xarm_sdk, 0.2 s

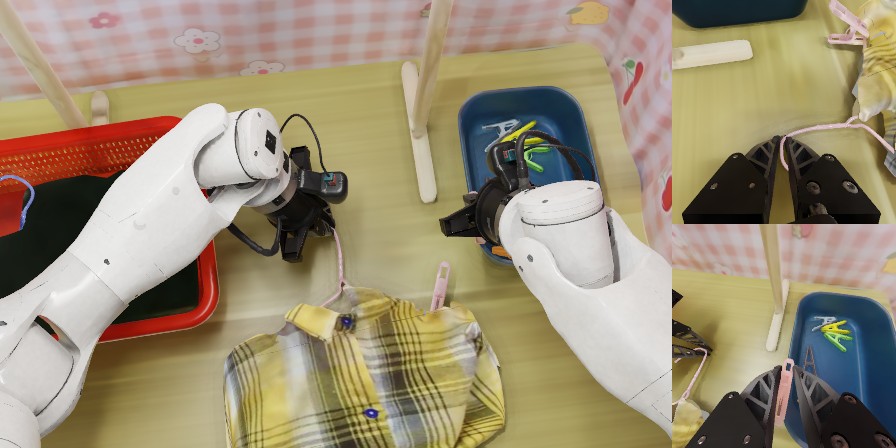R 523 -127 106, 48 28 -83, 47 -88 -2, 16. L 487 57 15, 5 -42 -91, -99 -14 1, 5. Camera 103 -35 1057, 35 7 -93, 20 -98 0
right.set_servo_cartesian([522.5, -126.7, 106.4, -178.6, -33.8, 27.5])
right.set_gripper_position(163)
left.set_servo_cartesian([487.4, 56.8, 14.8, 179.6, -24.8, -81.6])
left.set_gripper_position(56)

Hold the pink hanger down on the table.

right.set_servo_cartesian([579.7, -169.6, 105.3, -180.1, -32.0, 26.5])
right.set_gripper_position(0)
left.set_servo_cartesian([487.3, 56.6, 14.9, 179.6, -24.8, -81.6])
left.set_gripper_position(0)
